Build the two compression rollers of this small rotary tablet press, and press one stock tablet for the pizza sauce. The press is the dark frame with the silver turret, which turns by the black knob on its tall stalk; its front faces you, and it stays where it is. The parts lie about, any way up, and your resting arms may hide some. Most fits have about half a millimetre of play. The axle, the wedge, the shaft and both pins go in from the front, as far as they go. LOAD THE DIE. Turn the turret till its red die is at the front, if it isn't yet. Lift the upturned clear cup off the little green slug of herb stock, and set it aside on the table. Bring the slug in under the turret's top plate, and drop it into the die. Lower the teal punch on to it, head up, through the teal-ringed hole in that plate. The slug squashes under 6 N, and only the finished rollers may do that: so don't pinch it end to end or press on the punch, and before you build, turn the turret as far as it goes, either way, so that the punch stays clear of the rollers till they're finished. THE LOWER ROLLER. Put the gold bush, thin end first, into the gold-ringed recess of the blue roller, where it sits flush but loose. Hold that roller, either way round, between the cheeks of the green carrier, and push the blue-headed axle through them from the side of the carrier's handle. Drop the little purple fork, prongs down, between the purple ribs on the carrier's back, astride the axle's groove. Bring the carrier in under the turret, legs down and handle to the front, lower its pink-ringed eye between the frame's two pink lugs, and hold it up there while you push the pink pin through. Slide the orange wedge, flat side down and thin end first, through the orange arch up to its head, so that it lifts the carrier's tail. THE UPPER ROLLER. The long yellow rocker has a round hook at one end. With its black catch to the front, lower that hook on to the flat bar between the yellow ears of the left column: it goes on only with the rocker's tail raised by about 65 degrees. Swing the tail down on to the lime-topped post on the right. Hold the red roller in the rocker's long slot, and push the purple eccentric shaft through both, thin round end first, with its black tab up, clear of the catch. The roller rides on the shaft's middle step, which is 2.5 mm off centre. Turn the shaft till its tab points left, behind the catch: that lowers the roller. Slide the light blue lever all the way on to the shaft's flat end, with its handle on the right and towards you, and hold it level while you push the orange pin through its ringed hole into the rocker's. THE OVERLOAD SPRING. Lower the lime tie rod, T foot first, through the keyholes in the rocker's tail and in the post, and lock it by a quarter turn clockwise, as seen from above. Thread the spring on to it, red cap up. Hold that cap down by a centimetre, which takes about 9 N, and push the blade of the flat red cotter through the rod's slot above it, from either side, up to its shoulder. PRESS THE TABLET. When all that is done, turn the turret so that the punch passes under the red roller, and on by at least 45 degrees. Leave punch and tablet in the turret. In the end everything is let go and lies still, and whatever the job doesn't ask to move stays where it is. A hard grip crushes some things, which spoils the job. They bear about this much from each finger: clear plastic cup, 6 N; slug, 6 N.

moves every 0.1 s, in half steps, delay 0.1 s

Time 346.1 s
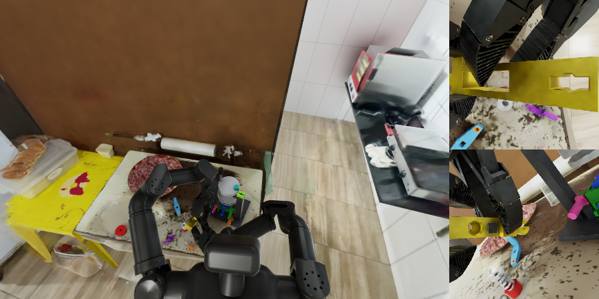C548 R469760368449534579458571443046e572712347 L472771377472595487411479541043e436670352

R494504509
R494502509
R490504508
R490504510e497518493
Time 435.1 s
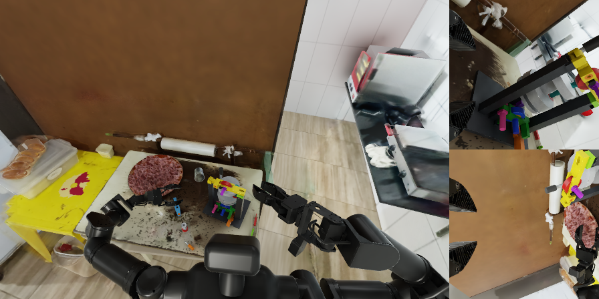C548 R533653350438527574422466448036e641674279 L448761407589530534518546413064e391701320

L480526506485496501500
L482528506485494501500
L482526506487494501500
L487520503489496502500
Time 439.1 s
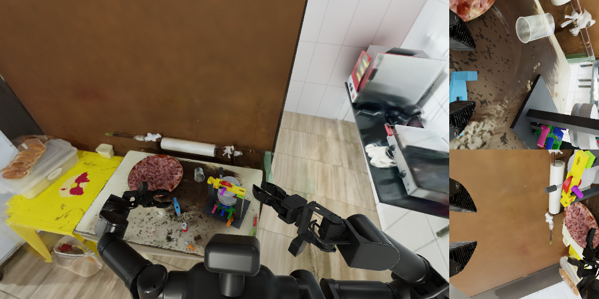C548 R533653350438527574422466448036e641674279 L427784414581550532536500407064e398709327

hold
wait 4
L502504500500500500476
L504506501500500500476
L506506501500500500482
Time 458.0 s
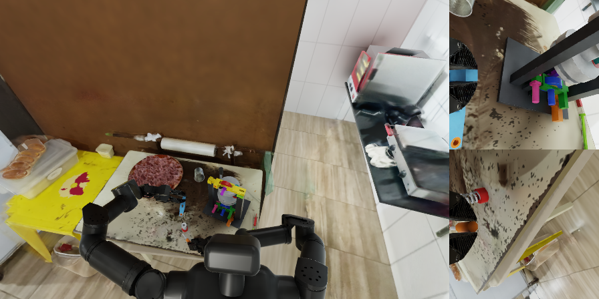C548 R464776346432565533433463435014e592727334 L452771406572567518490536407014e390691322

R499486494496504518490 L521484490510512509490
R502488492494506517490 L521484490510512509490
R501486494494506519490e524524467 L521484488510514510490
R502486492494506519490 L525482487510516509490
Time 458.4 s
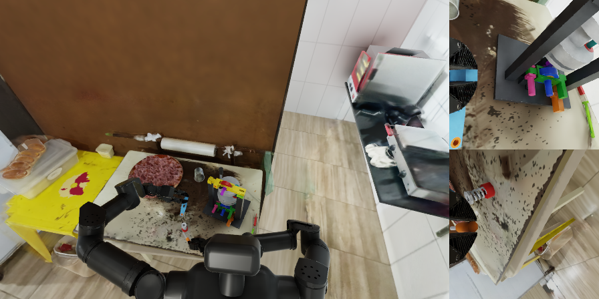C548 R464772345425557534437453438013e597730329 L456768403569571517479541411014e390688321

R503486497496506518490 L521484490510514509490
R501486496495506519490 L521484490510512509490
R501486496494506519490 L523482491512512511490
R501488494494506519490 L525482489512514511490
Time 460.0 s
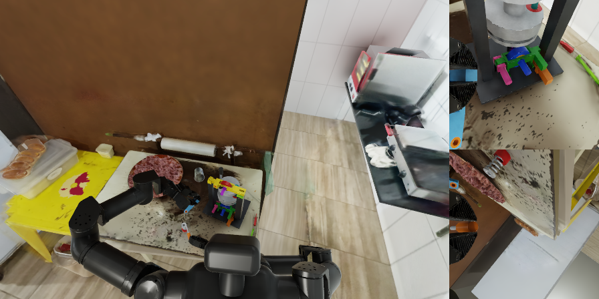C548 R466759346411515543464419454013e607741308 L472757394552584516436551442014e389680320

R505490503494506517490 L525484489510514510490
R505488505494506517490 L523484491510514510490
R506486508494506517490 L523484491512514511490
R506486508494506519490 L523482489512514511490
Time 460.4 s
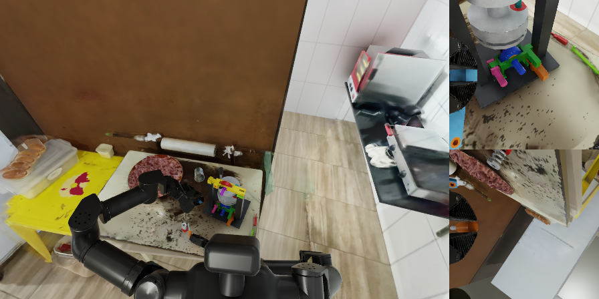C548 R467756347411505546473414457013e607743304 L476754392547586518427550453014e390677321

R504486507495506519490 L523484489510514510490
R504488507496506518490 L523484489510514510490
R504488509494506519490 L523484489512514511490
R506486512494506519490 L523482489512516511490
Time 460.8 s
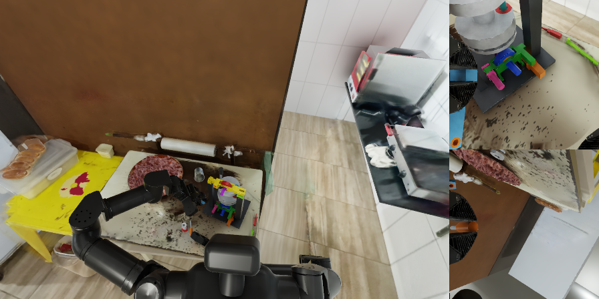C548 R468753349413494549484410461013e606745301 L481751389543588520420547464014e391675322

R506486510494506517490 L521484490510514509490
R506486510496506518490e487516475 L523484491510514509490
R506486512495506519490e485518474 L523486489512514511490
R507488514493508521490 L525482487512514511490
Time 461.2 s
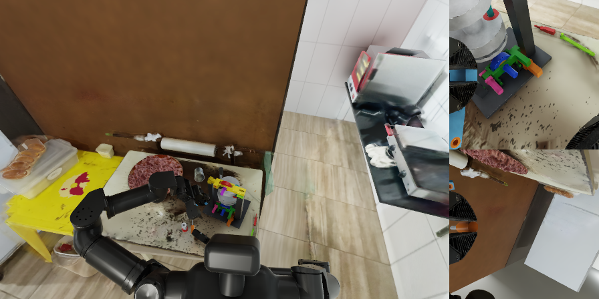C548 R470750351416484553494407463013e604748297 L485748387539589523413544475014e393672324

R507486512494508519490 L521484488510514510490
R507486512494506517490 L521484490512514511490
R509486514494506519490 L523484489512514511490
R509484516495506519490 L525484487512516511490
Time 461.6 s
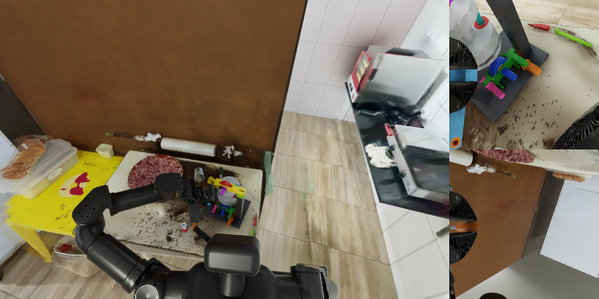C548 R472747353422475557506406467013e602750294 L489745385534590526408538487014e395669326

R507486514496506518490 L521484490510514509490
R509486516496506518490 L521484490510514509490
R509486516494506519490 L521484488512514511490
R510486517494506519490 L525484487511516513490
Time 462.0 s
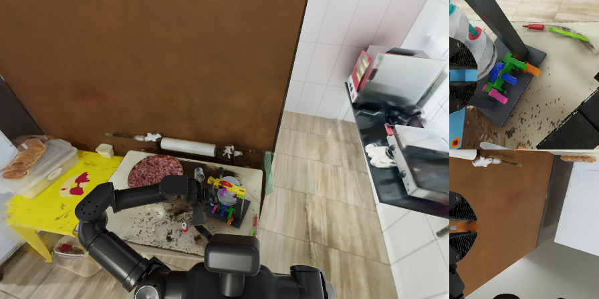C548 R473744356428467561517406469013e599752292 L493742383530591530405532499014e398666328

R509486514495506519490 L523484491510514510490
R509486516495506519490 L521484490510514509490
R509486516494506519490 L521484488512514511490
R510486517494508519490 L524484487512514511490
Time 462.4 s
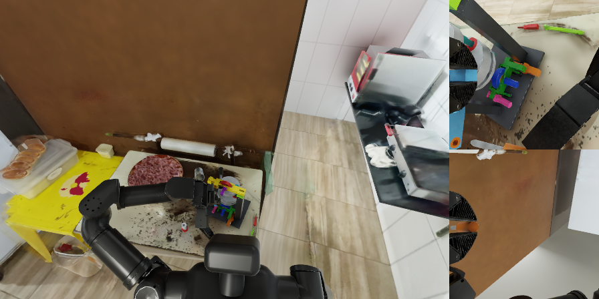C548 R476741359435459564529409471013e595754290 L497739381527590533404525510014e402663331

R509486516496506518490 L523484489512514509490
R507486516496506518490 L521484490512514511490
R509486516495506519490 L523484491512514511490
R509486516493506521490 L525482489512514511490
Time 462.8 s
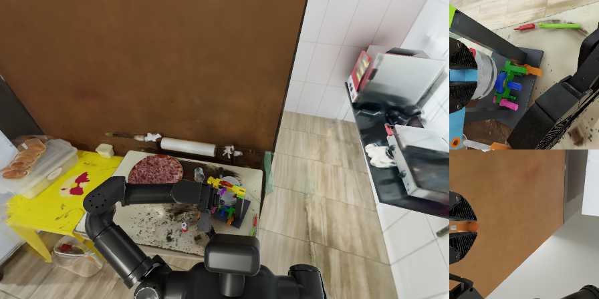C548 R478737363444453568539412472013e591756289 L501736378523589538404516521014e406659333

R509488516494506517490 L521486488510514510490
R507486514496506518490 L523484491510514510490
R509486514495506519490 L523484491512514511490
R509484516495506521490 L523482489512516511490
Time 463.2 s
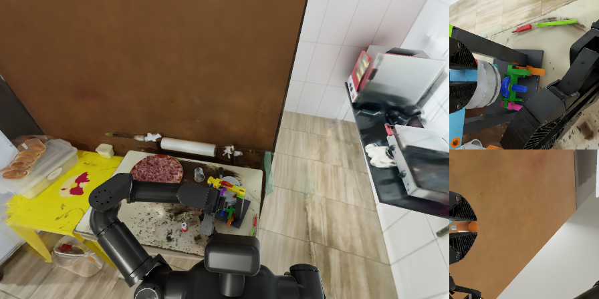C548 R480735366454448572549417473013e587758287 L506733376520588542405507531014e412655335

R509486514496506518490 L521486488510514510490
R506490512495504513490 L513490495507508506490
R503494507496502509490 L504496499
R501494504498502508490
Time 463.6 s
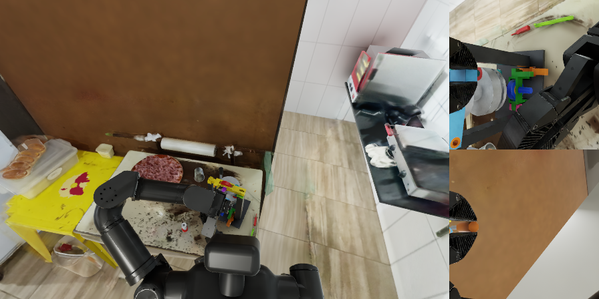C548 R482732369462446575557423473013e583759286 L509731374519587546408500538014e416651336

R501496504499502506490
R501496504499500506490
R501496504497500505490
R501498504497502505490
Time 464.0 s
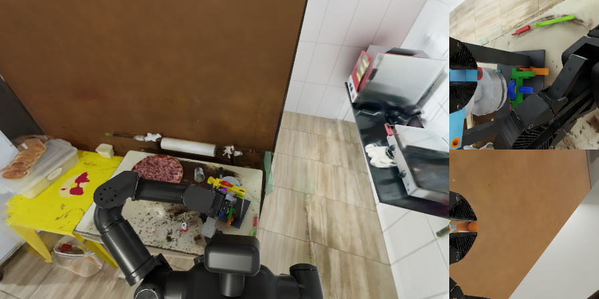C548 R482731369465445575560425473013e581759285 L509731375519587546408500538014e416651336

R501496504499502506490
R503496505499502506490
R501496504
R501496504497500505490e495500511
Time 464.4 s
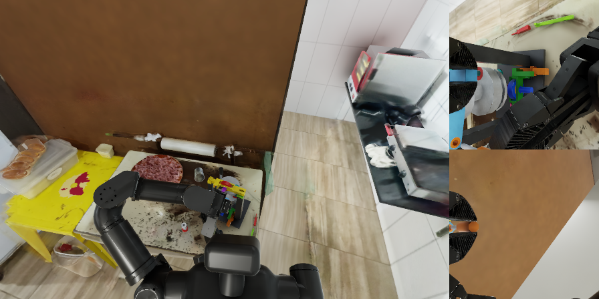C548 R483730370467444576562427473013e580760285 L509731375519587546408500538014e416651336

R501496504496502507490e495500511
R500494502
R498496501499500504490
R500496502499500504490
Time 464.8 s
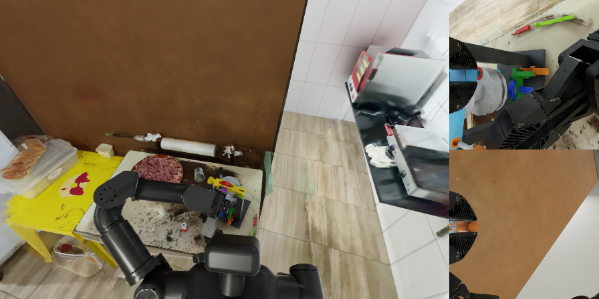C548 R483730371470444577564428473013e579760287 L509731375519587546408500538014e416651336

hold
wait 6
L501500502
L501502504
L503502505502498500490
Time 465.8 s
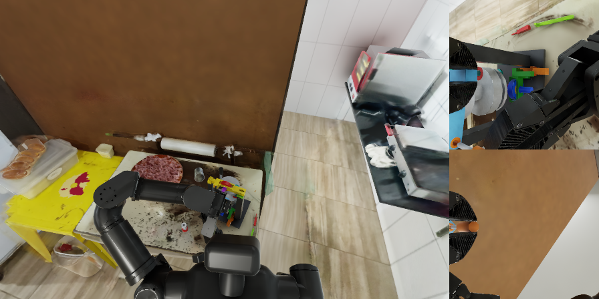C548 R483730371471444578565429473013e579760287 L509731375519587546408500538014e416651336

L503502505
L503504503
L501504502
L501506502
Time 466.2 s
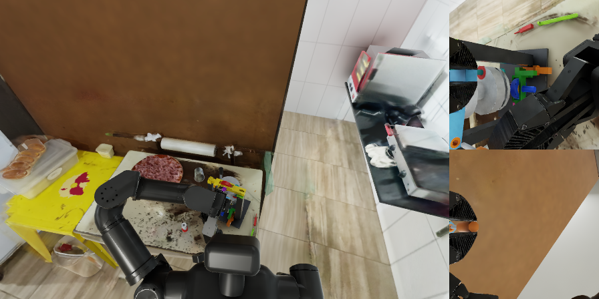C548 R483730371471444578565429473013e579760287 L509731376519586547407499538014e416651336

L501506504
L501506502
L502504500
L502504500
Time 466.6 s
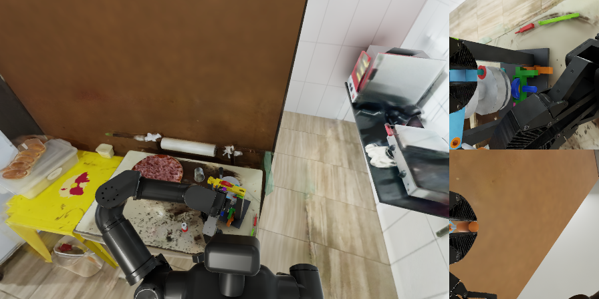C548 R483729371471444578565429473013e579760287 L510731377519586547407499538014e417651337

hold
L500504498
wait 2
L500502502
L501502504
L503502507
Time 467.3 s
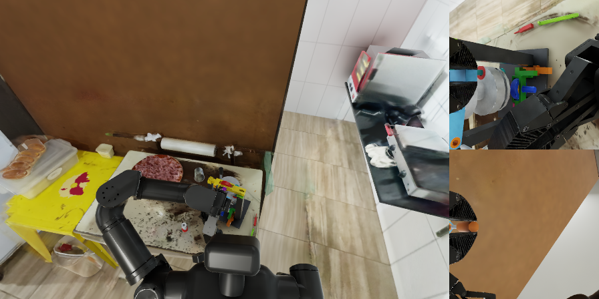C548 R483729371471444578565429473013e579760287 L510731377519586547407499538014e417652337

L502500509
L504500511
L505500513
L505498513
